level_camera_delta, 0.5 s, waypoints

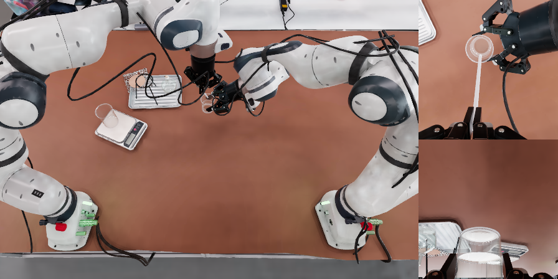R -1 962 629, -76 65 -1, 1 0 -100, 55. L -25 782 570, -3 99 -10, 94 0 -34, 5. Camera 1105, 0 90 43, 100 0 0

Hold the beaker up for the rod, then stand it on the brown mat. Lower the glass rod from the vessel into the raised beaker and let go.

R502499500500500500460 L500498504502498500495
